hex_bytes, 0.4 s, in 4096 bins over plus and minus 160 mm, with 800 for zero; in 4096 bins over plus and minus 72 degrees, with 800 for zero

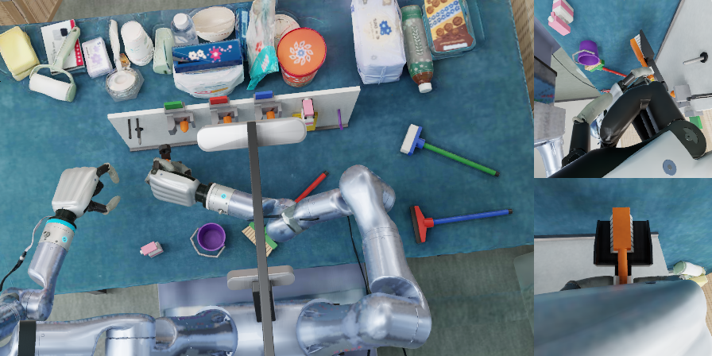R -224 1447 371, -22 73 65, -97 -12 -20, 15, tips -8 95 113, -23 117 143, -32 79 99, -43 85 79, -59 88 69. L -319 1371 299, 78 62 12, -8 -9 99, 27, tips 13 93 119, 34 124 143, 27 81 76, 46 85 70, 60 86 57. Camera 1591, 0 97 23, 100 0 0

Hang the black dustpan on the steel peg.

84BA1894F8CA76F7D5FFF800800800800800800800800800800800800800800800BA383E61F62FA13906AD5800800800800800800800800800800800800800800800
